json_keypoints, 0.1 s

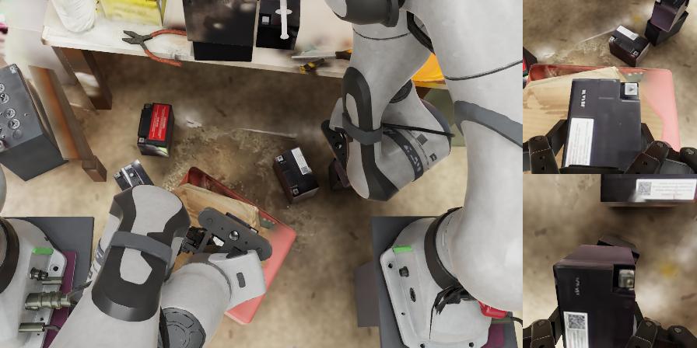R 254 -314 146, -2 -15 -99, 92 38 -8, 66. L 37 -1 294, 43 -19 -88, -52 -85 -7, 77. Camera -108 6 1216, 29 -7 -95, -2 -100 7
{"right": {"points": [256.2, -295.2, 264.9, 214.3, -330.2, 149.7, 293.6, -297.4, 143.0]}, "left": {"points": [-14.4, 21.8, 399.5, 11.9, -42.2, 290.0, 62.6, 40.5, 297.1]}}

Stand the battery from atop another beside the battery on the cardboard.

{"right": {"points": [255.9, -295.1, 264.7, 232.4, -322.7, 148.0, 274.9, -305.1, 144.4]}, "left": {"points": [-15.4, 20.0, 411.3, 11.3, -44.0, 301.9, 62.1, 39.1, 309.3]}}
